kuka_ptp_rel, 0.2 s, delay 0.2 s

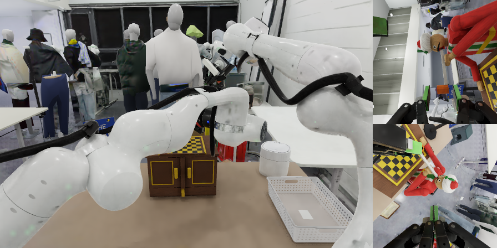R joints -2 28 28 -57 15 114 -126, 730 -98 430, 31 58 -76, 46 61 65, 1. L joints -58 51 7 -50 82 80 -9, 640 -16 344, 68 73 -1, -2 0 -100, 43. Camera -309 -22 623, 94 0 -33, 0 -100 -1

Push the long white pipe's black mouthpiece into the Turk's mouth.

R: GRIP(0.9)
L: PTP_REL {A1 -0.56, A2 1.01, A3 -0.07, A4 1.70, A5 0.01, A6 -0.79, A7 0.65}
L: GRIP(42.4)
